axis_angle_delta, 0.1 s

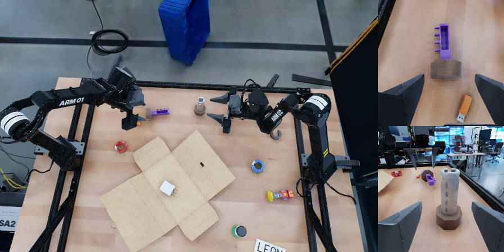R 246 -67 64, 16 98 -14, 99 -17 -1, 61. L 216 208 55, 7 -57 -82, -99 -13 1, 64. Camera -224 7 992, 38 1 -92, 5 -100 1

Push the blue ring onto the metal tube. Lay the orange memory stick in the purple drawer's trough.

right position: -2.4 -1.9 -0.3; rotation: -0.91 0.32 -0.27 6.9; gripper: 6.2
left position: -0.9 0.9 0.1; rotation: 0.48 -0.10 -0.87 6.9; gripper: 6.4
